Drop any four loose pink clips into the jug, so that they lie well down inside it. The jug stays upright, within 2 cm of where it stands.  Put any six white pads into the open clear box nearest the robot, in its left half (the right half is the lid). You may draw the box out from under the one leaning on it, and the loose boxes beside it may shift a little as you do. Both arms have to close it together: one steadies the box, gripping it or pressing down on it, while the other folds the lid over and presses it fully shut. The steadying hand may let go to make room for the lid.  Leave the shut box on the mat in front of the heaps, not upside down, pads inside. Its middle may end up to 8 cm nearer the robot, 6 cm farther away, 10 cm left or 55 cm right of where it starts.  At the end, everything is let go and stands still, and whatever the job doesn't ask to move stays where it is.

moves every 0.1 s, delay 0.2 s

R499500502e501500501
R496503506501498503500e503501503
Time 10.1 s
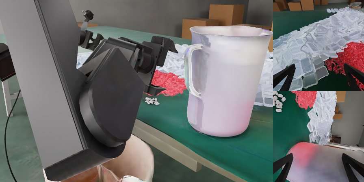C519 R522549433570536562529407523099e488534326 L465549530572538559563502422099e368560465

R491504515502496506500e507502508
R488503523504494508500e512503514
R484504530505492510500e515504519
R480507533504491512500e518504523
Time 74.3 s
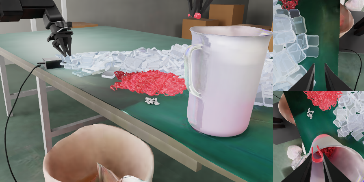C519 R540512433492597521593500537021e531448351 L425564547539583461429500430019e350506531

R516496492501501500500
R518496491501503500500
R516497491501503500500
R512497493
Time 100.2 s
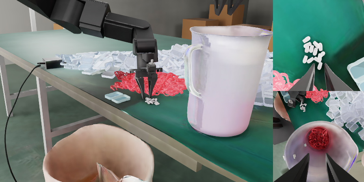C519 R552511425492597524594500533033e529449346 L508583468505596474401501484019e444510509

L499502499
L499502499
L499502499
L499502499
L499502499
L499501499500500501486
L499500500500500501486
L501500500500499500495
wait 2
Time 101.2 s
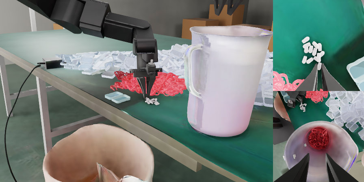C519 R552511425492597524594500533033e529449346 L508583468504597474401500485007e444510509

hold
L500500500499500500505
L501498502
L502496505
L502492506
L502488506
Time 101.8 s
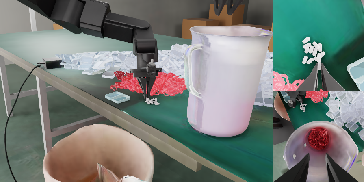C519 R552511425492597524594500533033e529449346 L508583468504596473401500485006e444510509

L503482506
L505478505
L495480507500493497500
L486484510498485497500
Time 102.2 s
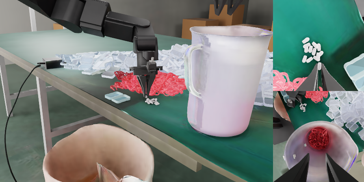C519 R552511425492597524594500533033e529449346 L508580467502596473401498484006e442510511

L474493511497484497500
L471499506496484498500
L473495499495485497500
L476493500496485496500
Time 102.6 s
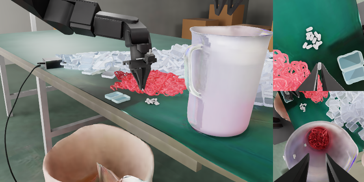C519 R552511425492597524594500533033e529449346 L501577472511596474408500460006e431514518

L475494502496485496500
L474496503496484497500
L475496503496485497500
L477496503497487496500
